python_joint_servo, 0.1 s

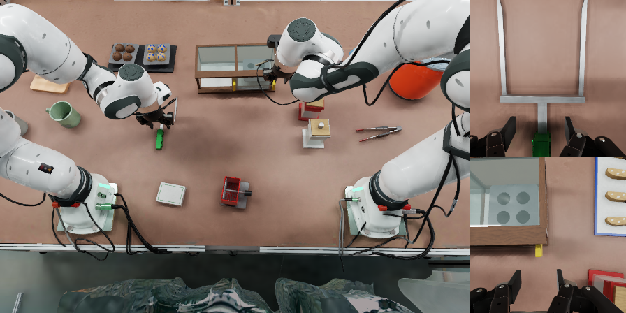R joints 19 5 22 -139 -24 154 60, 413 -179 150, 26 1 -97, 4 -100 0, 50. L joints -19 10 -18 -160 16 168 -52, 281 294 16, 1 1 -100, 0 -100 -1, 66. Camera -234 -27 1034, 36 1 -93, 1 -100 -1
right.servo_j([0.339, 0.083, 0.382, -2.430, -0.412, 2.686, 1.043])
right.gripper.move(0.050)
left.servo_j([-0.335, 0.168, -0.316, -2.800, 0.275, 2.933, -0.900])
left.gripper.move(0.066)

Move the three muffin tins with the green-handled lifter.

right.servo_j([0.340, 0.089, 0.383, -2.425, -0.412, 2.678, 1.044])
left.servo_j([-0.335, 0.179, -0.314, -2.799, 0.276, 2.949, -0.899])
left.gripper.move(0.025)
